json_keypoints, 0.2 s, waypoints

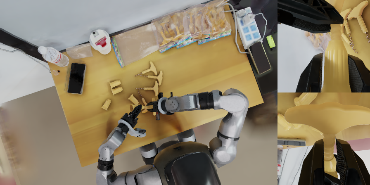R 230 46 153, 11 58 -81, -97 25 5, 12. L 238 87 166, 48 -73 -49, -18 47 -86, 25. Camera 271 85 978, 4 -2 -100, -33 -94 1
{"right": {"points": [217.6, -23.0, 250.2, 245.8, 42.4, 152.2, 214.8, 50.4, 153.9]}, "left": {"points": [180.9, 174.3, 225.7, 234.4, 97.8, 147.2, 242.3, 76.7, 185.8]}}

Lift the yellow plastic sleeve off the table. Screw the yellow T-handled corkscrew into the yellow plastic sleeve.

{"right": {"points": [238.5, -27.1, 250.8, 242.5, 45.9, 155.1, 223.2, 49.4, 159.1]}, "left": {"points": [178.0, 180.1, 215.4, 235.7, 90.4, 159.5, 236.0, 81.6, 177.5]}}
